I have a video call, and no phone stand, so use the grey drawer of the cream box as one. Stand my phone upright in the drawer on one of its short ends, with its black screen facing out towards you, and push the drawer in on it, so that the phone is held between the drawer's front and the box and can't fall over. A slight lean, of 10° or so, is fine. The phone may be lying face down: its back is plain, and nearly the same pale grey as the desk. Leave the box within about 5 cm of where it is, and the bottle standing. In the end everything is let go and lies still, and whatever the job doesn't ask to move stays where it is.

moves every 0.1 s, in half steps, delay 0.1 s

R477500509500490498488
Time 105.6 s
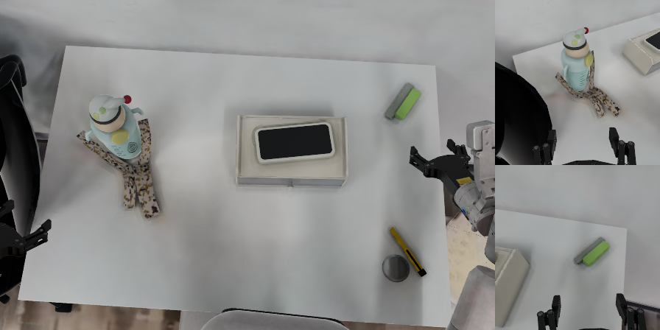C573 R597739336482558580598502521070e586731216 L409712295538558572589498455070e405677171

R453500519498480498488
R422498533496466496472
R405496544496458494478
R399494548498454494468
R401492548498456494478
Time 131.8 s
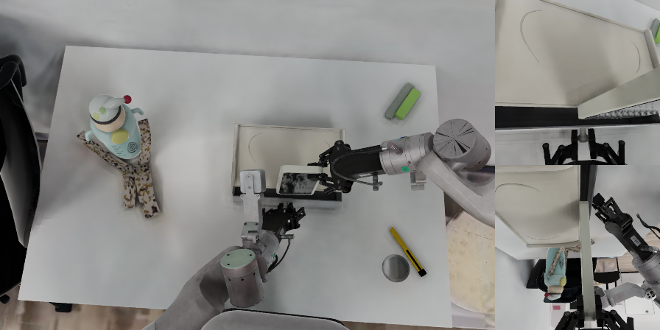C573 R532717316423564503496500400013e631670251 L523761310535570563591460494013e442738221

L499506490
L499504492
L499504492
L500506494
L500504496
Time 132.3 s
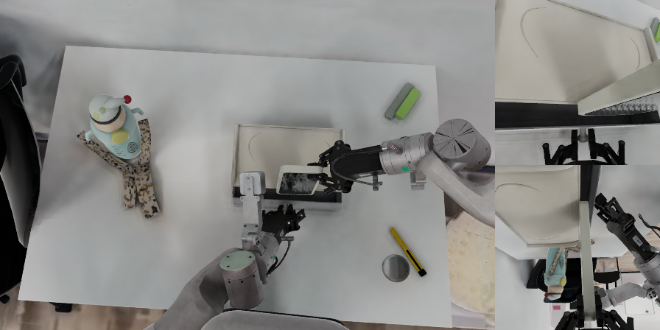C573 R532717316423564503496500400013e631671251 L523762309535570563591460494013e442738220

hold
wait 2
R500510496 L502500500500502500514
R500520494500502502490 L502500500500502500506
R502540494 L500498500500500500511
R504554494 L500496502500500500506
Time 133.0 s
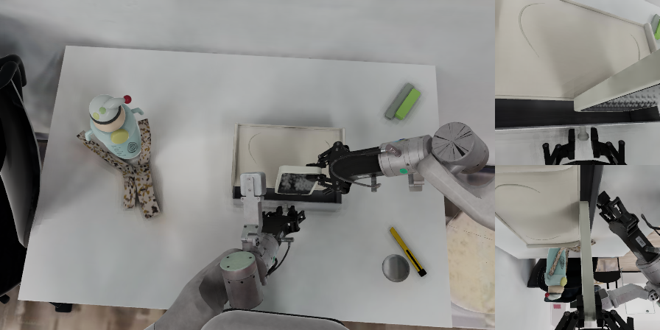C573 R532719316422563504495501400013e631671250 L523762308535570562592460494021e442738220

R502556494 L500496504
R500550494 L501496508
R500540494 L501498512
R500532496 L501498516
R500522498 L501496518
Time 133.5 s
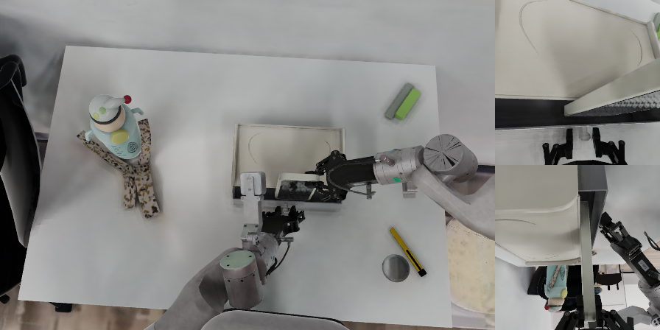C573 R533730316422563505495501400013e630674250 L523763308535571561592460494026e442738220

R500518498 L501494520
R500512496e498490506 L503494520
R498510496e500488506 L501494520
L501492514
L501492512
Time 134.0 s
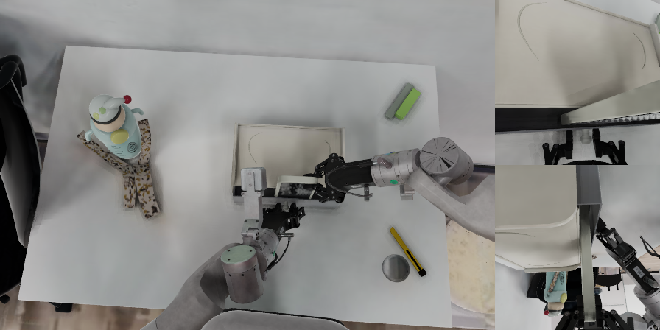C573 R532733316422563504495500400013e630674251 L524764310535571561592460494026e443738221

L501492510
L501490510
L501490510
L501490510
L501494508
L500496504
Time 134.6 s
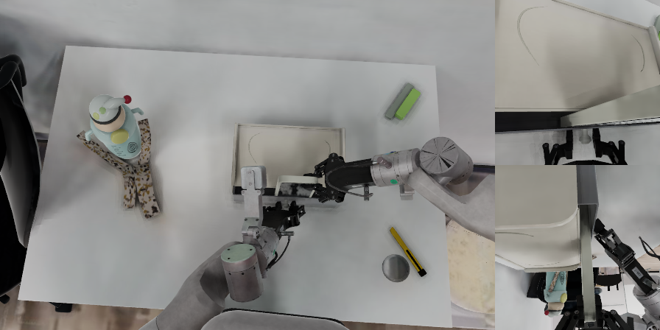C573 R532733316422563504495500400013e630673251 L524763311535571561592460494026e443738222

hold
hold
hold
R500500500500500500527 L500500504
R500500500500500500527 L500500504
R502500500500500500522 L500502506
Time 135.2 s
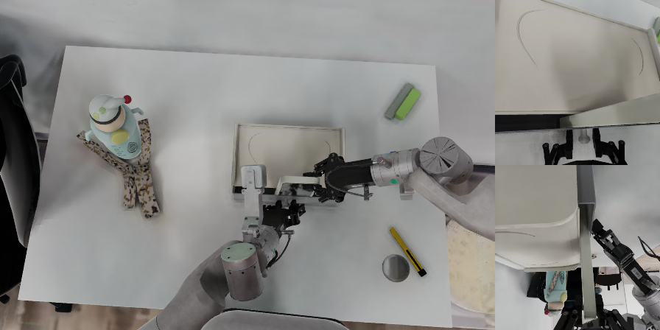C573 R532733316422563504495500400025e630673251 L524763312535570562592460494026e443738222

R502502502500500500506 L500504506
R502502504 L500504506
R502502504 L500504506
R500500504 L500502504
hold
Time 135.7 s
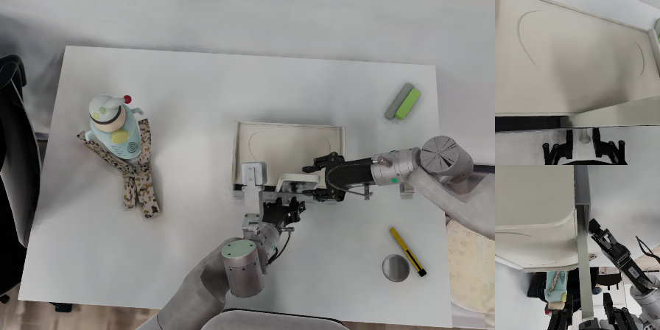C573 R532733316422563504495500400039e630673251 L524763313535570562592460493026e444738223

R512488501e504482498 L496494492
R522476501e507476492 L491484485
R536460504502506498500 L484468473
R540450503502512500500 L481462459
R534450502502514500500 L486458463
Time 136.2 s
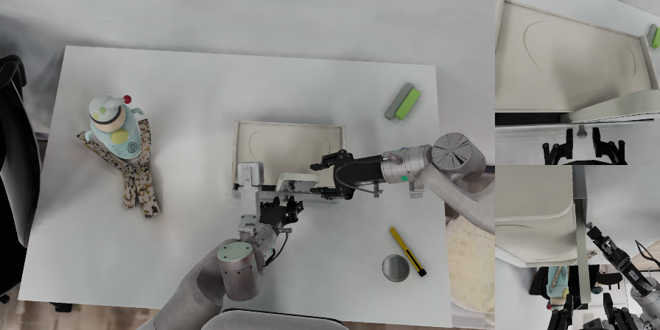C573 R537727316422563505493499400039e632670249 L522757312535570563592461493026e444738222

R526454502500516500500 L492460470
R514466501502512500500 L497472480
R510480503502506500500 L499486486
R506492502 L499500488
R504496502 L499508490e509500483
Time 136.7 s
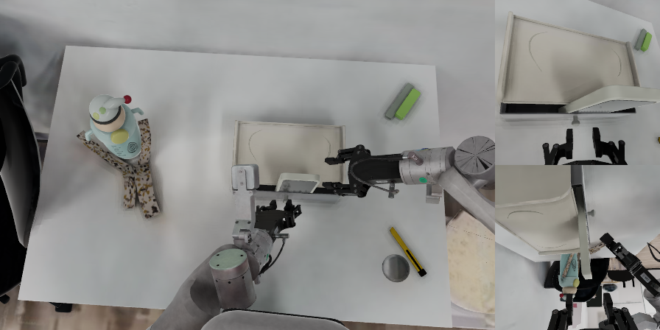C573 R541719316423563512484500401039e635666242 L520748308535569563592460493026e446738219

L499510490e507500484
L499510490
L499510490
L499510490
L499508492
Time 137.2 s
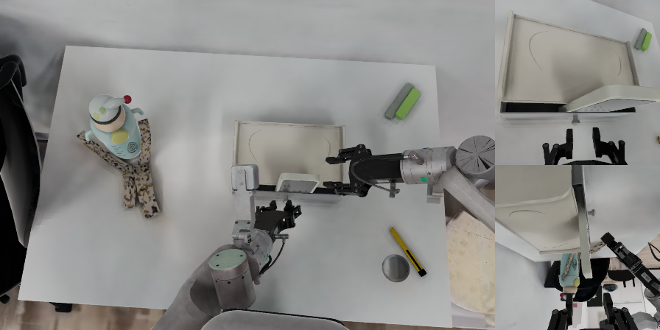C573 R541719316423563513484500401039e635666242 L520748308535570562592460493026e447738218

L500504496
hold
hold
hold
hold
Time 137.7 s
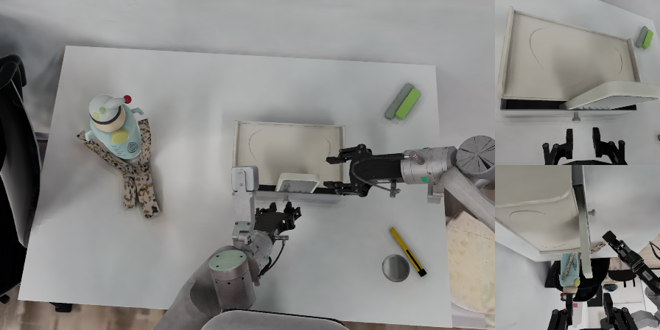C573 R541719317423563513483500401039e635666242 L520749307535570562592460494026e447738218

hold
hold
hold
hold
hold
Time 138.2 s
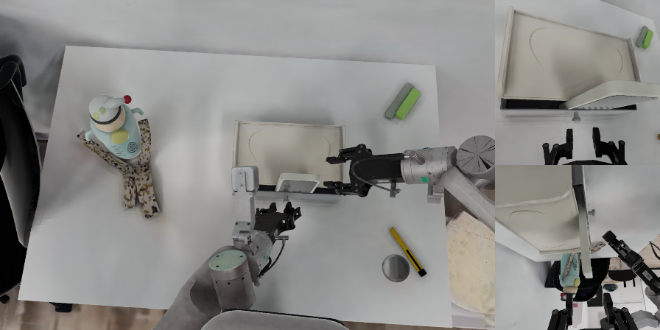C573 R541719317423563513483500401039e635666242 L520749307535570562592460493026e447738218

hold
hold
hold
hold
